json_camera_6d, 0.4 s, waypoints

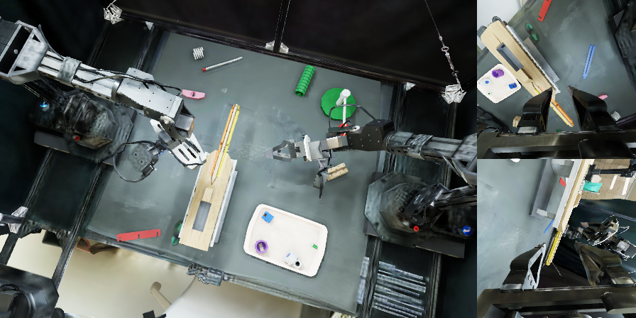R 83 -15 818, -93 20 31, -31 6 -95, 60. L -133 -7 773, -8 38 92, -66 -72 24, 33. Camera 936, 0 -25 -97
{"right": {"position": [0.083, -0.015, 0.818], "rotation": [0.210, 0.978, -0.002, -0.308, 0.064, -0.949], "gripper": 0.060}, "left": {"position": [-0.133, -0.007, 0.773], "rotation": [-0.750, 0.584, -0.311, -0.656, -0.716, 0.238], "gripper": 0.033}}

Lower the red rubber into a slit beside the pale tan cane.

{"right": {"position": [0.083, -0.014, 0.818], "rotation": [0.212, 0.977, -0.001, -0.308, 0.066, -0.949], "gripper": 0.061}, "left": {"position": [-0.217, 0.118, 0.804], "rotation": [-0.931, 0.334, -0.144, -0.362, -0.897, 0.254], "gripper": 0.040}}
